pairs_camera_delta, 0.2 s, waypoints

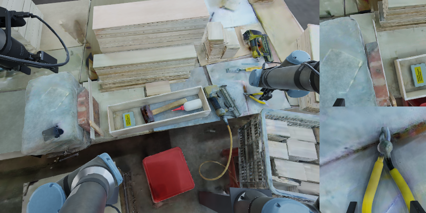R 599 -69 978, 3 43 90, 38 -84 38, 58. L -382 -116 549, 2 17 98, 100 -5 -1, 87. Camera 938, -3 -43 -90

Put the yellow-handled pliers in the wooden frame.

R: position x=-3 y=-2 z=+2 rotation rx=-0.1 ry=-0.7 rz=-1.4 grip=+1 | L: position x=+0 y=+0 z=+0 rotation rx=+0.1 ry=+0.0 rz=+0.1 grip=+1
